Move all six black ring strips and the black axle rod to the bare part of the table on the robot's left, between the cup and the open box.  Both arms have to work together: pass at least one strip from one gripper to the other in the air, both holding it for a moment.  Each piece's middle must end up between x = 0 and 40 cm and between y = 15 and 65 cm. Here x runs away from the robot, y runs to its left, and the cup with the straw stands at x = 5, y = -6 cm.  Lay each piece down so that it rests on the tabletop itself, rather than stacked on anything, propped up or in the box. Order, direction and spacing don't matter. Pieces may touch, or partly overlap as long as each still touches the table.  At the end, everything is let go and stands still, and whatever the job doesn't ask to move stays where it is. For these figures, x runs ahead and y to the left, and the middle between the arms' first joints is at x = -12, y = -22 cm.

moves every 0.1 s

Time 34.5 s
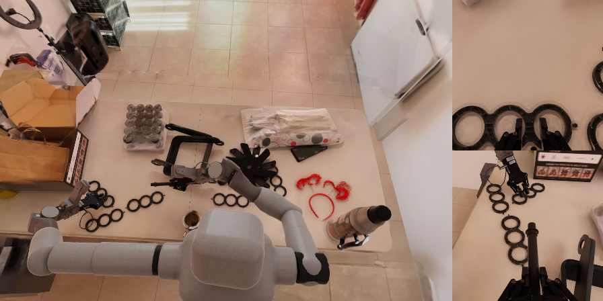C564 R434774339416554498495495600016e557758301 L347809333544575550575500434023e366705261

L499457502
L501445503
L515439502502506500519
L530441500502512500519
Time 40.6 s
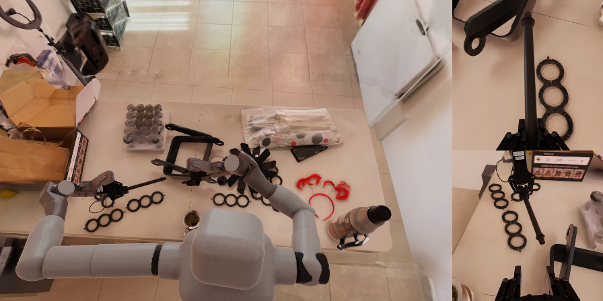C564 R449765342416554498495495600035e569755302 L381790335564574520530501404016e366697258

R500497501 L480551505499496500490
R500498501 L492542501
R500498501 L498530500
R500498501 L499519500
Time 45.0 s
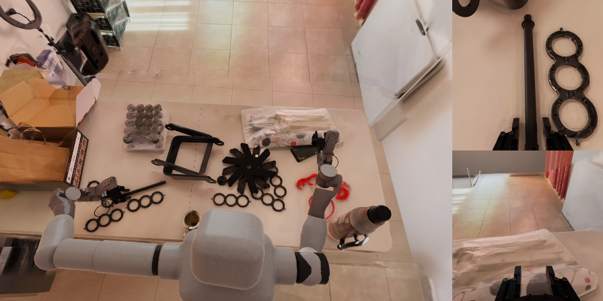C564 R609772402515531594599500484035e576772265 L376810336563574522533500406031e366711265

hold
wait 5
L500487500
L500475500
L511461500500502500500
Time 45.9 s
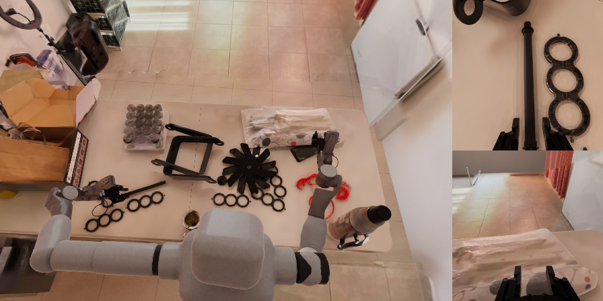C564 R609772402515531594599500484035e576772265 L377803336563575522533500405031e366706263

L524454498500505499500
L545461495501509498500
L560474493501511498500
L570483490500512498500
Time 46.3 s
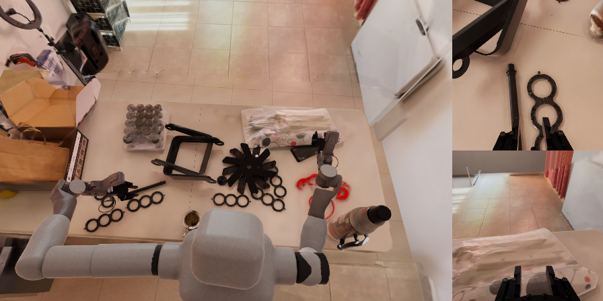C564 R609772402515531594599500484035e576772265 L392791334566573515523500403031e366697258

L570486490501512498500
L571489490501513498500
L571491490500513498500
L572492492501511498500
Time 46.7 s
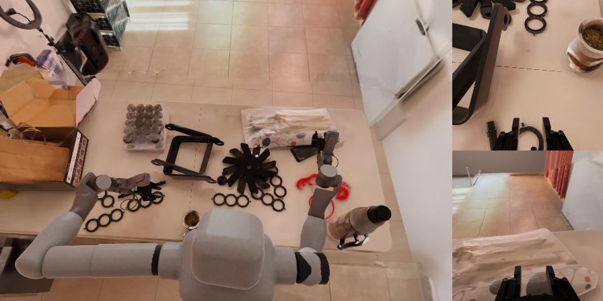C564 R609772402515531594599500484035e576772265 L423787331569572503505499400031e366698259

L572493492501510499500
L572494491501510500500
L572493492501510500500
L572493492501510500500
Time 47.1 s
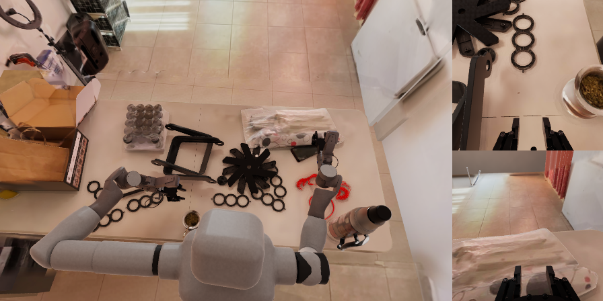C564 R609772402515531594599500484035e576772265 L451786328568573494492499400031e367710266

L573494493501509501500
L573495493502508502500e521561535
L574494492502508501500e531561539
L575494491501507501500
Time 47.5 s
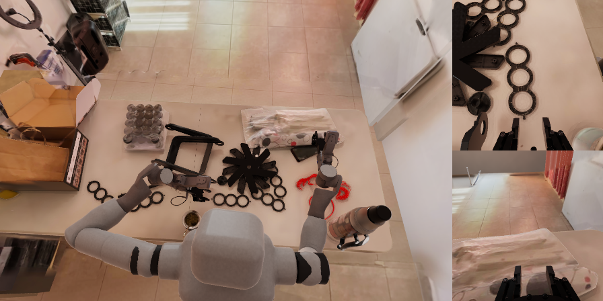C564 R609772402515531594599500484035e576772265 L479786327563577488483499402031e376731281

L573496492501507502500
L573496492501508502500
L572499493502507504500
L571501493502507504500
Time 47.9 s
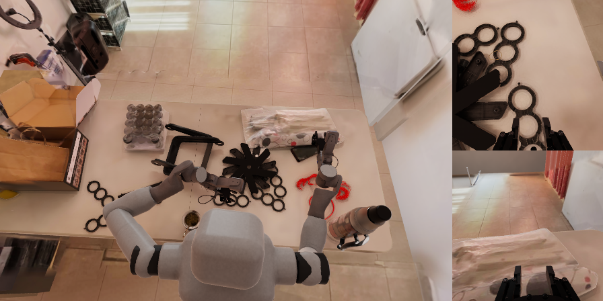C564 R609772402515531594599500484035e576772265 L508786325558580484474500403031e397744301

L571502492502508503500
L568509495502509504500
L568515496502510504500e571493532
L545527502501510503500
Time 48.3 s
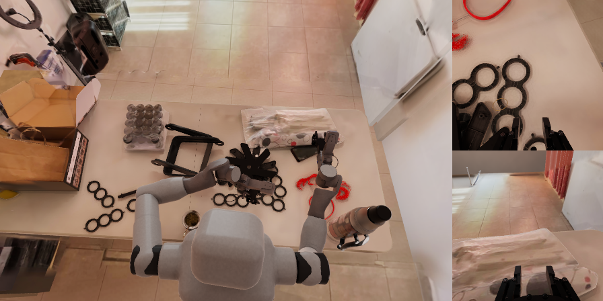C564 R609772402515531594599500484035e576772265 L535791324552583478461500408031e421745316

L522536507501511502500
L505534509501507502500
L501525506500505502500
L500512502
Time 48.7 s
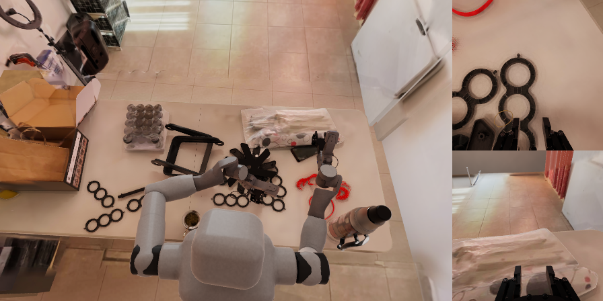C564 R609772402515531594599500484035e576772265 L538802327548584474452500412031e429745317

L500504501
hold
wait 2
L506503496501502500500
L512507492501503500500
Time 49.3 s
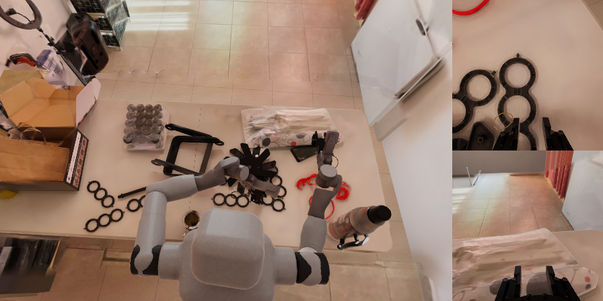C564 R609772402515531594599500484035e576772265 L540804326547584473451500413031e430745318

L513512490
L510517492500502500500
L505517495e507500500
L502514498e503499501
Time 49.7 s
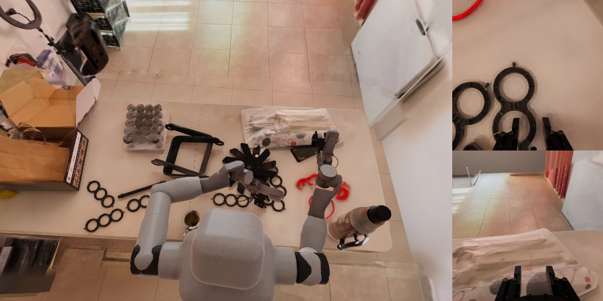C564 R609772402515531594599500484035e576772265 L544809324547584472448500414031e434746317

L499510501
L500507500
L499506500499500500468
L498506499499500501468
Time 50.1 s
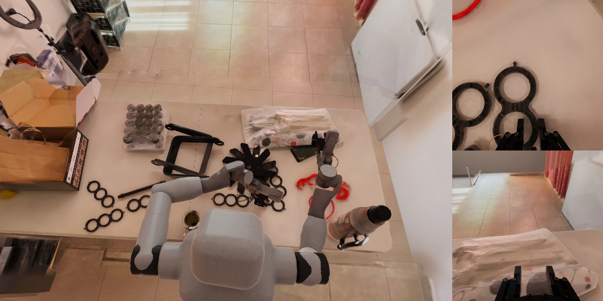C564 R609772402515531594599500484035e576772265 L544811324547583472448501415013e435746317

L497505499500499501481
L498503499500499501493
L498503499500500501493
L498503499500500501493
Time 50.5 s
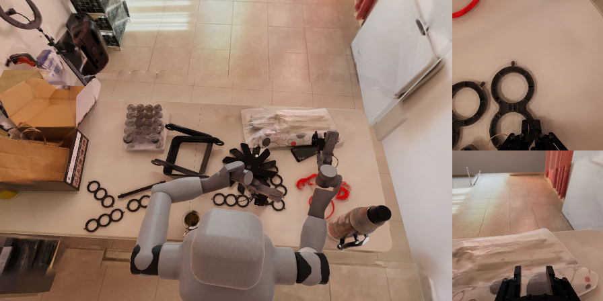C564 R609772402515531594599500484035e576772265 L544811324547584472448501414007e435747317

L503502493
L508500487
L513500478
L517500474
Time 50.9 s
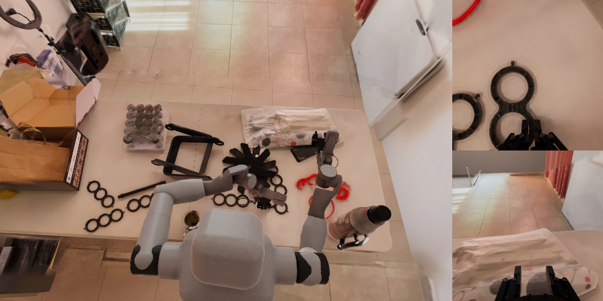C564 R609772402515531594599500484035e576772265 L548811319547584473449501414007e437747317

L515492476
L512483481
L507477491
L503474498
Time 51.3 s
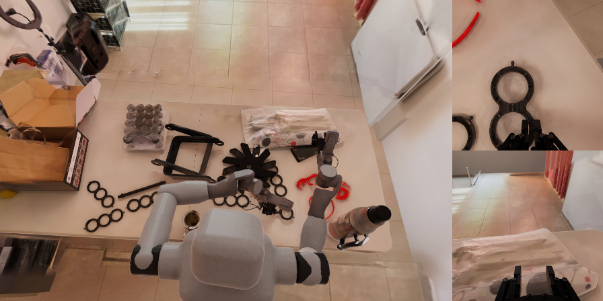C564 R609772402515531594599500484035e576772265 L552805312546584472448500414007e440747317

L501484501
L501494501
hold
hold
L500487498499497500493
